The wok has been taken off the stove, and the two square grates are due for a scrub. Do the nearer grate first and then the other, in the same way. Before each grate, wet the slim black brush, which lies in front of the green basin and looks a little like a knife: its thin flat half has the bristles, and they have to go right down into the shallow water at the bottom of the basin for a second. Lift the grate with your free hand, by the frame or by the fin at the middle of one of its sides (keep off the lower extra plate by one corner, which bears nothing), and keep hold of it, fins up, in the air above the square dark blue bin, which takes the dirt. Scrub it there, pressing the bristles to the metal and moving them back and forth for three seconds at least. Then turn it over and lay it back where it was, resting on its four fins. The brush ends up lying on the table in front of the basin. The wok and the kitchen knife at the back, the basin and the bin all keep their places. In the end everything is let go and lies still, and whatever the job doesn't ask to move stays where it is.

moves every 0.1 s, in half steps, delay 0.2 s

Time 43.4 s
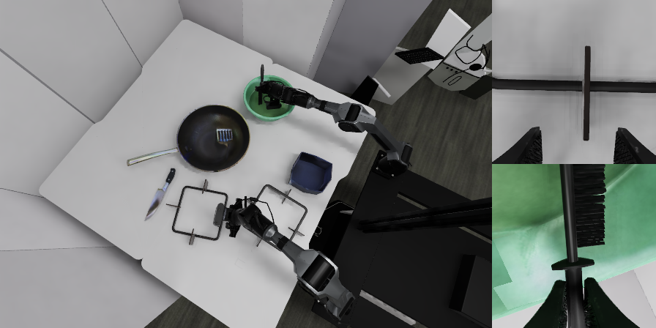C572 R520752429458561567409468473010 L484755275464593506519501598041

R503508498 L500496500
R502508499
R502508499
R502506499
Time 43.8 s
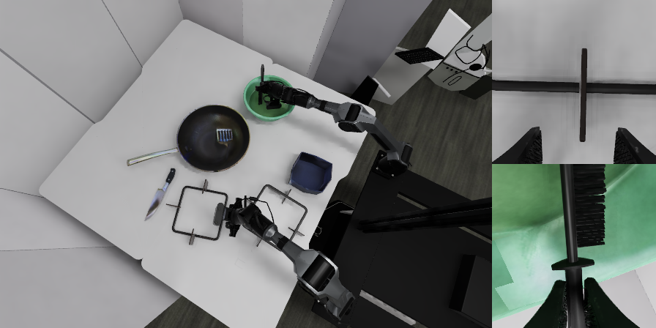C572 R521752429458561567409468473010 L484755275464593506519500598041

R502506499
R502506499
R502506499
R502506499
R502506499
R502504499
R502504499
R502504499
R501504497
R502504499
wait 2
L497516502
L493532504
L487558505500502500495
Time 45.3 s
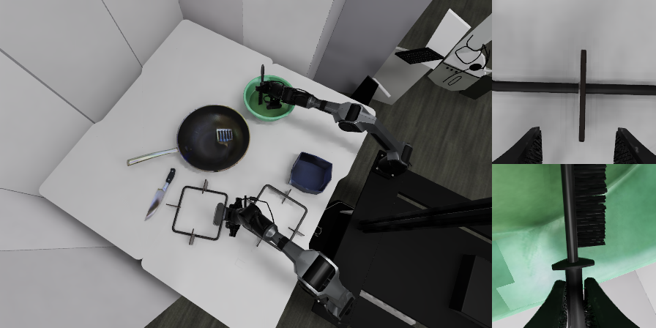C572 R521752429459561567409468473010 L484754275464593507519500598041

L484586505499500498495
L485592502496500498494
L486584499
L491562496495500499495
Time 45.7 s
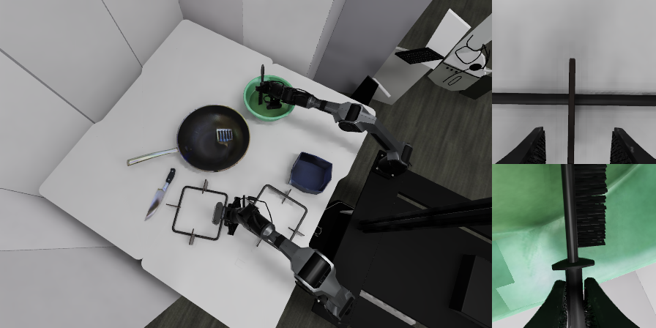C572 R521752430458561567409468473010 L482761277463592510520498598036

L493544495
L496528493497500499494
L498522492497498499494
L499518494497498499494
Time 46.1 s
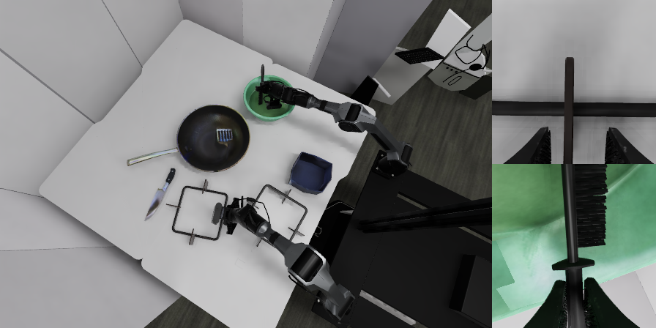C572 R521752430458561567409468473010 L480768278463592509520499598030

L502520492496500498494
L502520492
L502520492
L502518492
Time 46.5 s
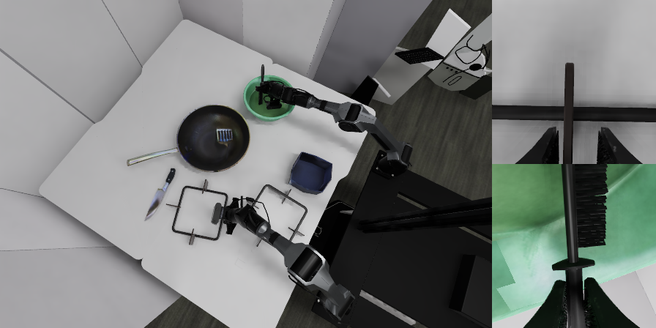C572 R521752430459561567409468473010 L480768278462592509519498598022

L501512495
L501506497
L499500498498500501495
L500500500500500500495
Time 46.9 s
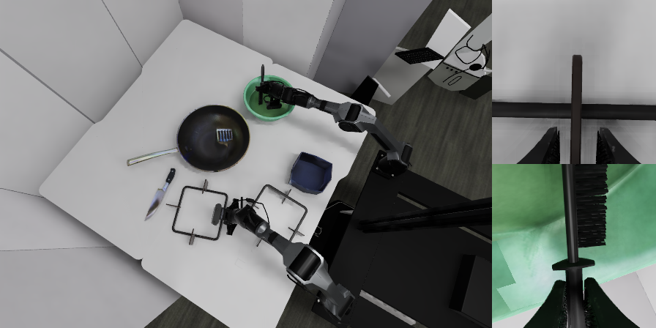C572 R521752430459562567409468473010 L480771277463593508519499598021

L500500500500500500494
L502500499500500500494
L502500499500500500495
L501500502500500500495
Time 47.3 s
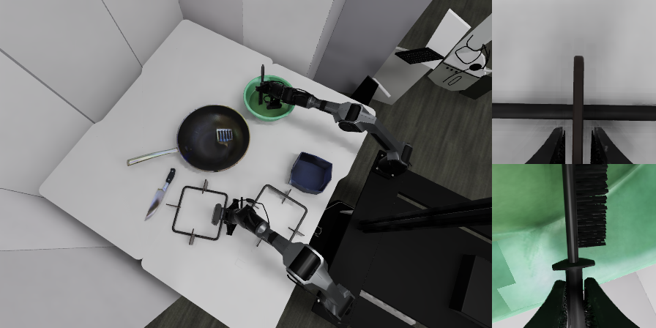C572 R521752430459562567409468473010 L480771277463593508519500598014

L499498503500500500495
L499498503500500500495
hold
hold
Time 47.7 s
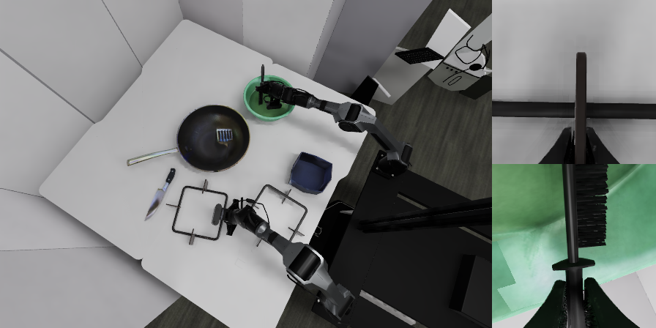C572 R521752430459562567409468473010 L480771277463593507520500598004

hold
L499490503502498503507
L498482501504498507500
L497470502505498516500
L496456500507498524500
L492442502510498533500
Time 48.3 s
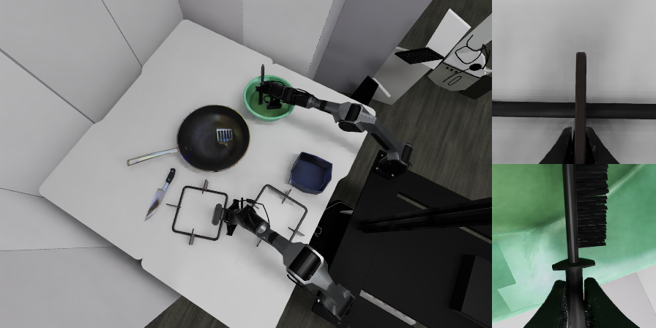C572 R521752430459562567409468473010 L480771276462592507520501598004

L487428505512500541500
L481418511514502548500
L478414515515502549500
L481420515513502543500
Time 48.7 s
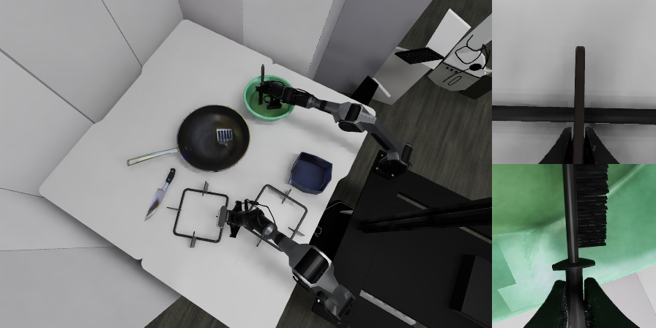C572 R521752430459562567409468473010 L481769275450586507517502599004

L482428513513504539500
L484436509509504532500
L486442508508504526500
L488446511507504519500
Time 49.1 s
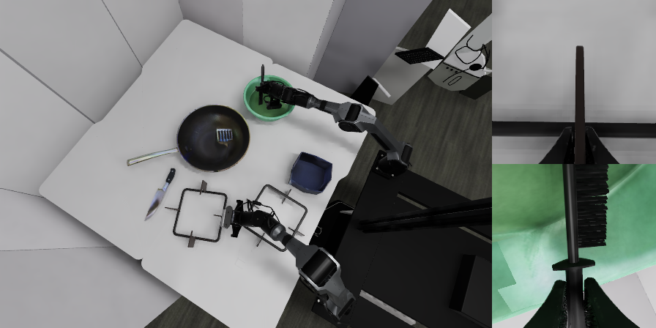C572 R521752430459562567409468473010 L479763276434574511517500599004

L491448512506502515500
L491450512505502513500
L492450509504502511500
L492450509504502511500
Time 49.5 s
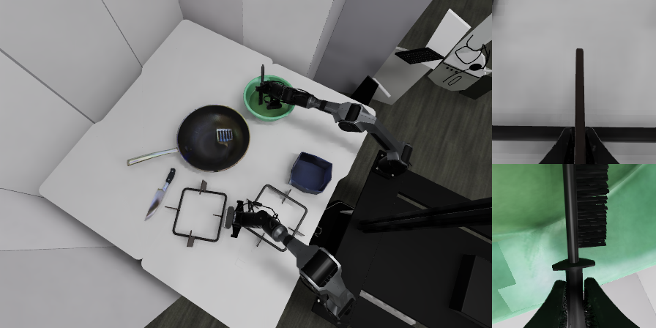C572 R521752430459562567409468473010 L478762276430571512518500598004

L492458507503500510500
L493472504501500506500
L496484500
L495490499
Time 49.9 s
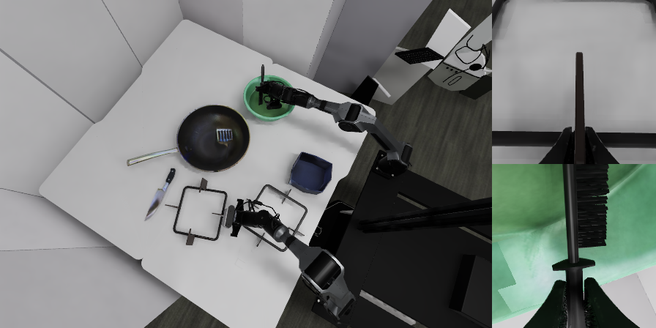C572 R521752430459562567409468473010 L478758277428568515519499598004

L495494499
L495496499
L496498498
hold
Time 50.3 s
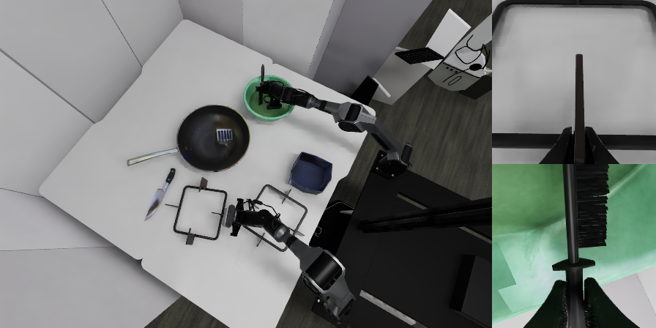C572 R521752430459562567409468473010 L478757277428568515519499598004

hold
hold
hold
L499502498500500500490
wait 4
L501488497
L500474493
L502448487499498503497
L501422481
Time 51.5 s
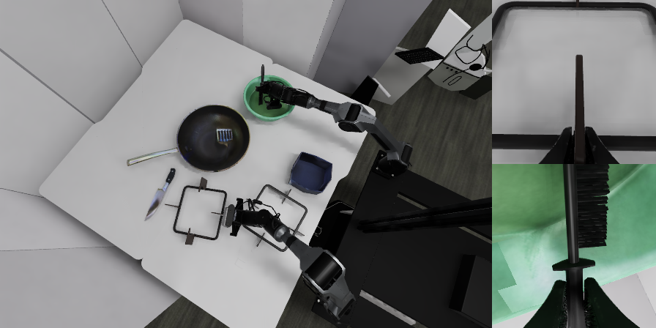C572 R521752430459562567409468473010 L478756277428567515519499598004

L503388473
L507364468
L527350466502506508497
L546348467506512510497
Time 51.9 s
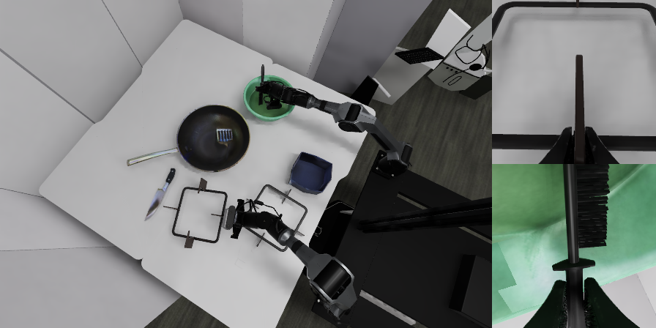C572 R521752430459562567409468473010 L479745274428568513518501598004

R500482500 L582380478506528515497
R500466500 L614416490507538517497
R515430494495504503490 L637454518508550514497
R525392488490506506490 L648474549509558511497
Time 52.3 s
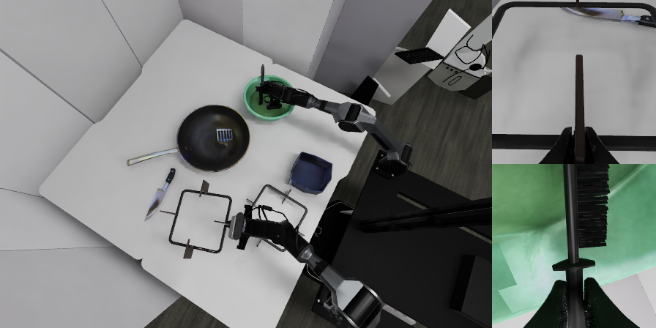C572 R521752429459562567409469473010 L487723265425564515521502598004

R554358469480510509490 L651480570510564510497
R577334453473512513490 L652484576512566509497
R605346437473512509490 L653490573511568507497
R619370427473510502490 L656496567510566506497
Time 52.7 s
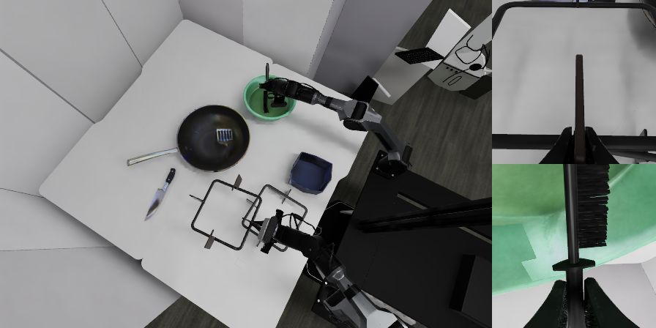C572 R528743425464570562407470480010 L511720267429562534545502589004

R627406413477506492490 L659502560511566503497
R631428404481502488490 L662504557510566501497
R631446395483498487490 L664504556509568499497
R626454390484496488490 L667502554508570498497
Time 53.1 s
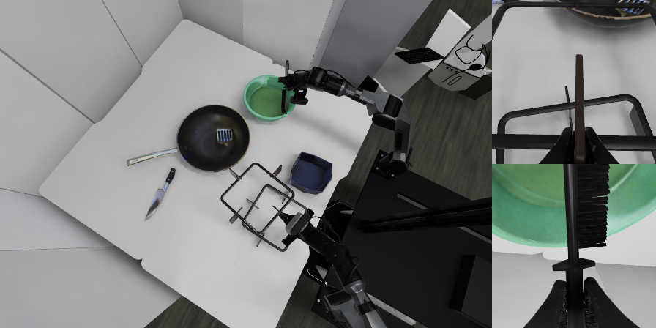C572 R548725412471581551404472490010 L535721275443560556571503570004

R617460379480494493490 L662502550510568497497
R612464373477494497490 L659502544509566499497
R586488361473488502490 L638504536509558499497
R562510351468486505490 L620506528508550498497
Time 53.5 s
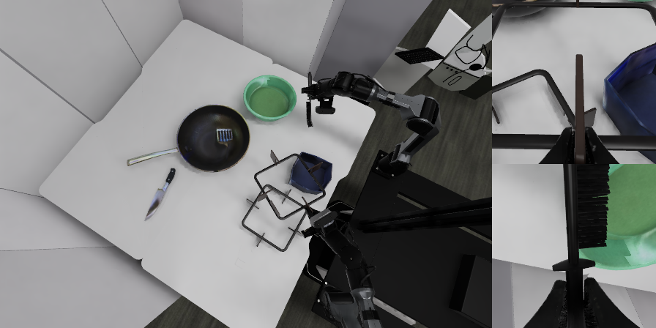C572 R570721393480589541402482491010 L559724281464560572590502544004

R524536366472484507490 L583508519507536496497
R498550388477486509490 L555512515504524495497
R474540432488492511490 L535510512503516494497
R459522466496500514490 L528506512501512495497
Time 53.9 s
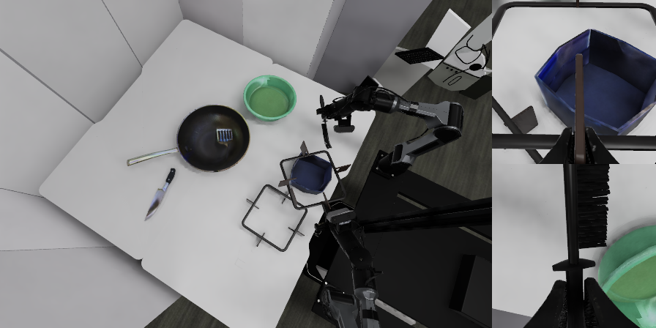C572 R582726370481595523402484485010 L574725283480557579597502523004

R463502489499502514490 L527504510501510495497
R476494498500504512490 L525504511501510495497
R483488503502502511490 L525504511501510495497
R485486502502504511490 L524504509501510497497
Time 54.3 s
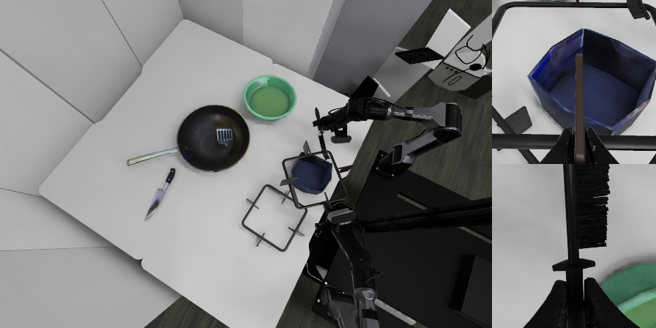C572 R579732363479596518403482483010 L575725284481557580598502522004

R485486502502504511490 L521504509501508497497
R486484504502504511490 L515500505501506497497
R488486503501502509490 L506500503
R492488502501500506490
